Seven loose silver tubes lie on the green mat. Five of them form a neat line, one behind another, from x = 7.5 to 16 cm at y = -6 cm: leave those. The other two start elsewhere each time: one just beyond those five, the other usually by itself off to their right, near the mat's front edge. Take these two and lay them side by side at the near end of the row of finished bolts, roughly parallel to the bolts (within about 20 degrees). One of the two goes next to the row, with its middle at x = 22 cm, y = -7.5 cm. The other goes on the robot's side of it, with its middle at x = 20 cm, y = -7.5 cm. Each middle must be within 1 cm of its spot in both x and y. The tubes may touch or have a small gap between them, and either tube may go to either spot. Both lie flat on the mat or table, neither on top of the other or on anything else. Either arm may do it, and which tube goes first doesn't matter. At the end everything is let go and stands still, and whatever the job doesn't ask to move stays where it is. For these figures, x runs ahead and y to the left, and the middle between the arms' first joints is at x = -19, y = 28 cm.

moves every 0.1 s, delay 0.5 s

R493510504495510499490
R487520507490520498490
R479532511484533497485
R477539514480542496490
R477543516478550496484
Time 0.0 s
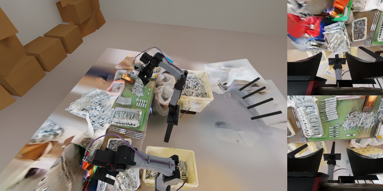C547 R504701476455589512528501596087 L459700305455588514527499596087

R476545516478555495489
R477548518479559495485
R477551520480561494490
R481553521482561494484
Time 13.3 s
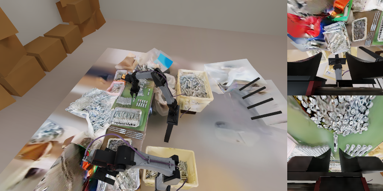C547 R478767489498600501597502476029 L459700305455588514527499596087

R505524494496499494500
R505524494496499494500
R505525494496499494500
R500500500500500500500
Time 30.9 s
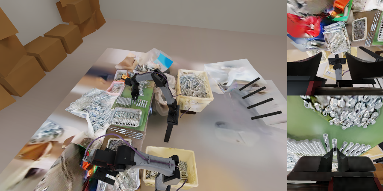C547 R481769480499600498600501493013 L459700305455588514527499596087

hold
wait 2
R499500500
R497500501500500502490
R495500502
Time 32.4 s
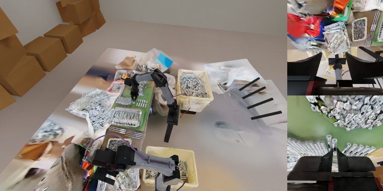C547 R478770481495600500599505491013 L459700305455588514527499596087

R500500500500500500490
hold
R501500500
R501499500
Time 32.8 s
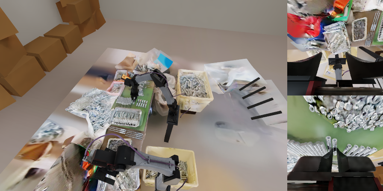C547 R478771481496600500599504490013 L459700305455588514527499596087

hold
R501499500500500500514
R501499500500500500506
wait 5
R499487501502500503500
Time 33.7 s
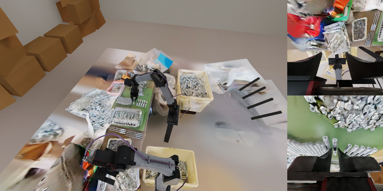C547 R478771481496600499599504490019 L459700305455588514527499596087

R496475503503500506500
R494466503504500508500
R492457505506500511500
R493456504505500509500
R498460502503500505500
R504455500501500501540
R504445501501500500540
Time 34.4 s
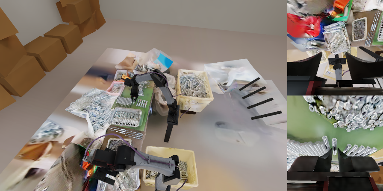C547 R478771481495600500599505490019 L459700305455588514527499596087

R508431501501500499540
R514424499501500498530
R506442502502500502521
R496463506504500507507
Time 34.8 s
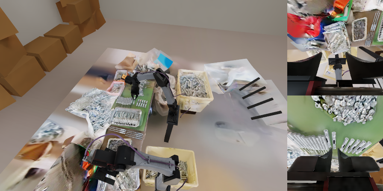C547 R481762480497600500599503490036 L459700305455588514527499596087

R493478506503499507500
R496482504503499506500
R495482504503499506500
R495483504503499506500
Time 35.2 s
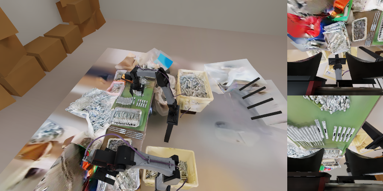C547 R487747477508600496599492490083 L459700305455588514527499596087

R495483505503500506500
R495483505502500506500
R495483504502500506500
R495483504502499506500
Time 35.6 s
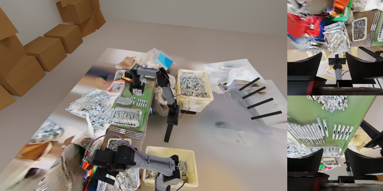C547 R487744478507600497599493490086 L459700305455588514527499596087

R495483504502499506500
R495483504502499506500
R495483503502499506500
R495483503502499506500
R496485503502499506500
R497486502502499505500
R497486502502500505500
R497486502502500505500
R497486502502500505500
R497486502502499505500
R497486503502499505500
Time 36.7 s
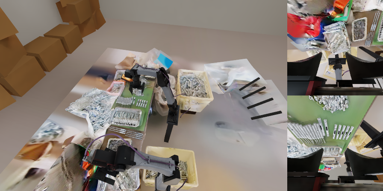C547 R486744478506600497599494490086 L459700305455588514527499596087

R497487502502499505500
R497489502501500504500
R498490502501500504500
R498491502501500504500
R498491502501500503500
R499491501501500503500
R498491502501500503500
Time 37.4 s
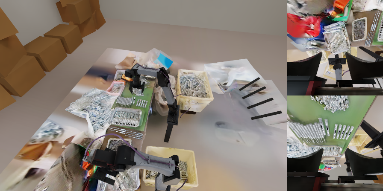C547 R486742478505600498599495490086 L459700305455588514527499596087

R498491502501500503500
R498491502501499503500
R498491502501499503500
R498492502501500503500
R498492502501500503500
R498492502501500503500
R498492502501500503500
R498492502501500503500
R498492502501500503500
R499492501501500503500
R499494501
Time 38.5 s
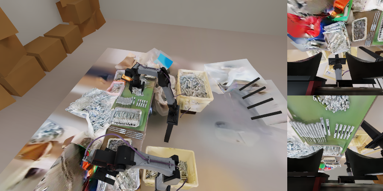C547 R485741478503600499599497490086 L459700305455588514527499596087

done
